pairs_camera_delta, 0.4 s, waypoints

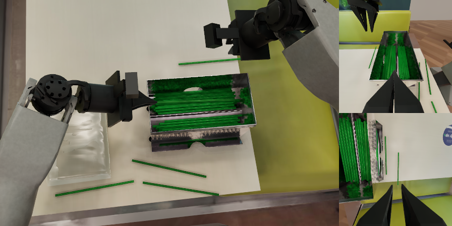R 143 -150 735, -30 9 95, -11 -99 6, 20. L -40 -23 704, 85 5 52, 9 96 -25, 0. Camera 844, 5 -27 -96

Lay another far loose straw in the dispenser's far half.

R: position x=+11 y=-22 z=+51 rotation rx=-2.0 ry=-0.6 rz=+0.4 grip=+2 | L: position x=-1 y=+4 z=+11 rotation rx=-1.3 ry=-1.6 rz=-0.7
